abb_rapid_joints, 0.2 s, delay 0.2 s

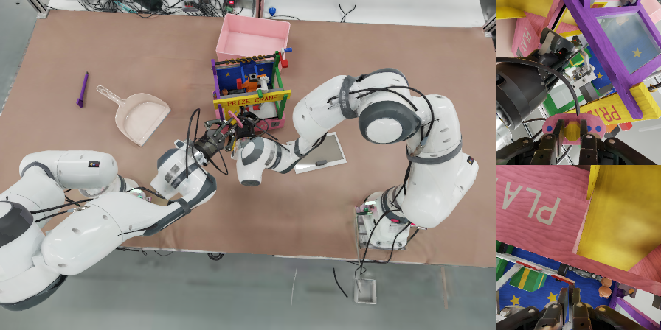R joints 47 42 31 -114 -115 97 -54, 362 58 122, 96 14 -24, -22 91 -35, 7. L joints 1 -49 -89 -157 128 152 16, 241 86 236, 80 -58 -17, 58 66 48, 18. Camera -207 10 1090, 32 1 -95, 5 -100 1
T_ROB_R: MoveAbsJ [47.4,41.9,31.4,-113.8,-114.8,96.9,-54.1], vmax, fine, tool0;
T_ROB_R: g_MoveTo 6.8;
T_ROB_L: MoveAbsJ [1.5,-49.4,-88.8,-157.0,128.0,152.1,15.9], vmax, fine, tool0;
T_ROB_L: g_MoveTo 17.8;

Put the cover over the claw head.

T_ROB_R: MoveAbsJ [47.2,42.0,31.4,-113.6,-114.9,97.1,-54.6], vmax, fine, tool0;
T_ROB_R: g_MoveTo 3.0;
T_ROB_L: g_MoveTo 0.2;
